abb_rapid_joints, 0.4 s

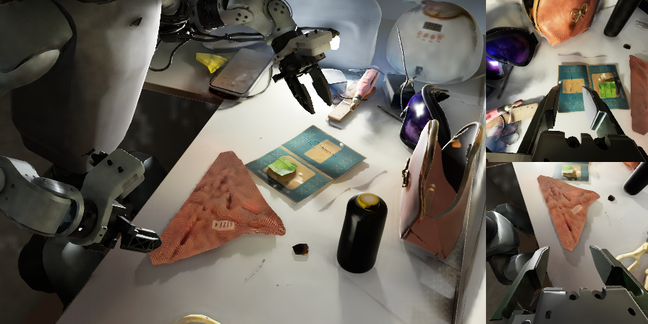R joints 23 -35 -16 -43 -1 19 76, 123 -146 73, 22 66 -71, 94 -33 -1, 62. L joints 4 42 28 -31 -19 54 -47, 246 232 78, 67 -38 -64, -50 -87 0, 33. Camera 478 -605 638, -32 72 -62, 91 41 0
T_ROB_R: MoveAbsJ [23.3,-35.5,-16.4,-43.1,-0.5,19.4,75.9], vmax, fine, tool0;
T_ROB_R: g_MoveTo 61.6;
T_ROB_L: MoveAbsJ [4.4,41.8,27.7,-31.4,-18.9,53.6,-46.7], vmax, fine, tool0;
T_ROB_L: g_MoveTo 33.2;

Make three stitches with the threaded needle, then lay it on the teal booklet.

T_ROB_R: MoveAbsJ [23.7,-36.7,-18.0,-43.6,2.1,18.9,75.0], vmax, fine, tool0;
T_ROB_R: g_MoveTo 62.3;
T_ROB_L: MoveAbsJ [4.4,42.0,28.7,-32.1,-19.7,55.1,-47.1], vmax, fine, tool0;
T_ROB_L: g_MoveTo 33.8;
